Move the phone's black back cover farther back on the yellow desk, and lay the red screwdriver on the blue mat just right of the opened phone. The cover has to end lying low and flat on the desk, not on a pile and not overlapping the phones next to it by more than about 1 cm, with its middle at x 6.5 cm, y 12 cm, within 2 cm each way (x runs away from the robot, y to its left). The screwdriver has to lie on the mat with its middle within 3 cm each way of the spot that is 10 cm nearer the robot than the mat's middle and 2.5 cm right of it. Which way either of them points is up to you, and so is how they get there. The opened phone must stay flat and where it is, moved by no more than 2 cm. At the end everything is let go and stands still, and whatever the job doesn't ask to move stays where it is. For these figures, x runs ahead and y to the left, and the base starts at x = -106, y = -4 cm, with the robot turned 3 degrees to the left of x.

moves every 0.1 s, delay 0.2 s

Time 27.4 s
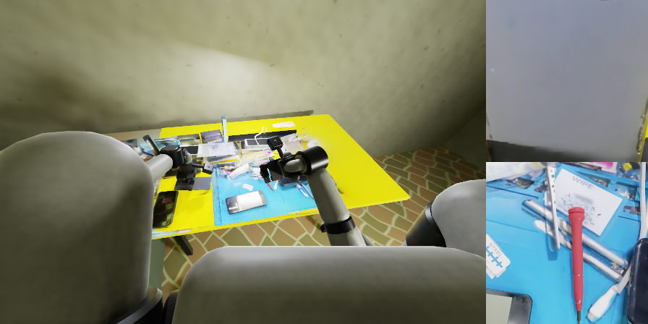C545 R528625364476579556592499540089e568604268 L442656371500600499501499400074e431570288

hold
L500500499
L500500497
L501499497
L502499498
L501500498
L501501498
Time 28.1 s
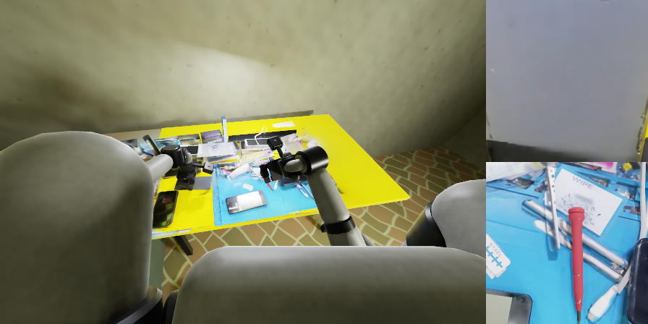C545 R528625364476579556592499540089e568604268 L443655371500600499501499400074e431570288

L501501497
R501500500500500500488 L501501496500500500514
R500499500500500500488 L500499495500500500505
R500510504498500500466 L499492496
R501521507496500499474 L499488495
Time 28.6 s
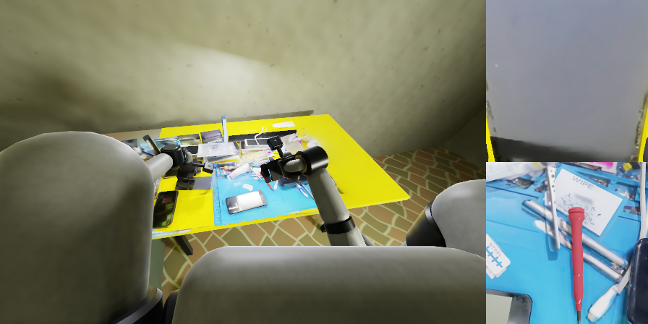C545 R528625364476579556592499540080e568604268 L443654372500600500501500400080e430569287

R500524508496499499463 L499476495
R500518509497499499479 L498468493
R500514509498499499490 L495464496
R499515507498499499500 L490466491500497497500
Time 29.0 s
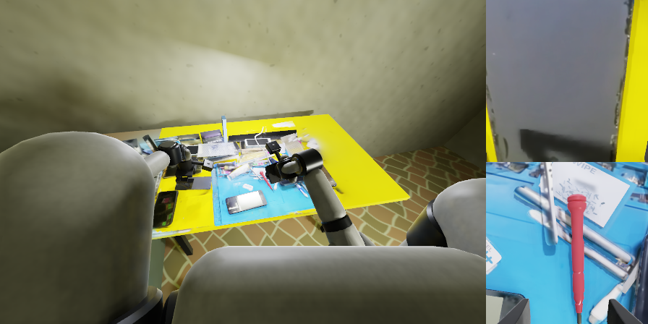C545 R528633365477582552591500541031e568604270 L443648370501600500501500400079e427566285

R498515506498499500500 L489470483499494493500
R499514506498499499500 L485473481499493492500
R499509505 L486483486499495495500
R498508505 L489491484499497496500
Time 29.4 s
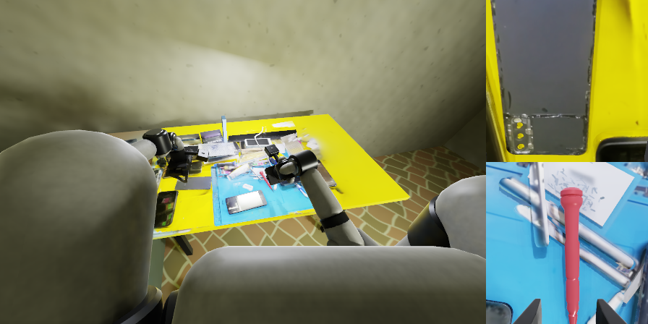C545 R529639367478584549591500541026e568603272 L442633366508600501505500400079e420558280

R498510504 L493494484500497495500
R499512502 L492494484500497496500
R498510501 L489495488500497497500
R499509500 L493496490500497498500
